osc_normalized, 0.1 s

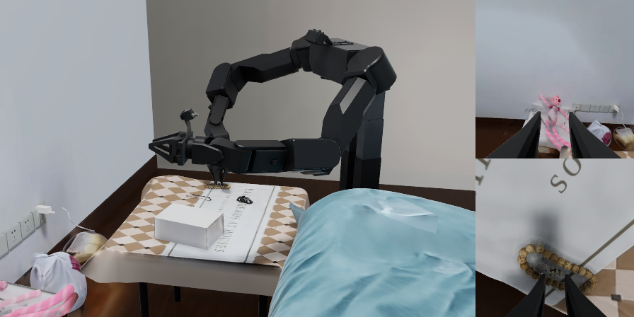R 386 -180 26, 0 -1 -100, 99 12 0, 20. L 711 299 360, 87 -50 5, -50 -87 0, 30. Camera 977 1693 832, -32 -88 -34, -94 34 0

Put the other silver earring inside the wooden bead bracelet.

[0.015, 0.014, 0.038, -0.001, -0.003, -0.007, 0.54, 0.000, 0.000, 0.000, 0.000, 0.000, 0.000, 0.40]
